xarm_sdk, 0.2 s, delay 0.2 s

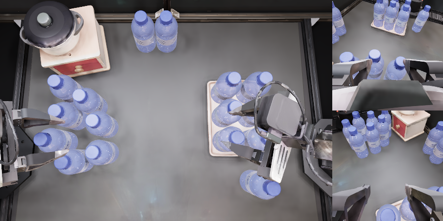R 56 -125 221, 23 73 -64, 94 -34 -4, 56. L 44 210 206, 15 -83 -54, -95 -27 15, 56. Camera 6 -6 688, 18 1 -98, -1 -100 -1
right.set_servo_cartesian([55.8, -125.3, 220.7, -176.3, -50.2, 67.4])
right.set_gripper_position(850)
left.set_servo_cartesian([43.7, 209.9, 205.6, 164.5, -55.6, -61.4])
left.set_gripper_position(850)

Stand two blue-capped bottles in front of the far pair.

right.set_servo_cartesian([117.3, -160.5, 218.2, -178.4, -47.1, 61.2])
left.set_servo_cartesian([86.7, 218.0, 210.4, 176.5, -48.6, -63.4])
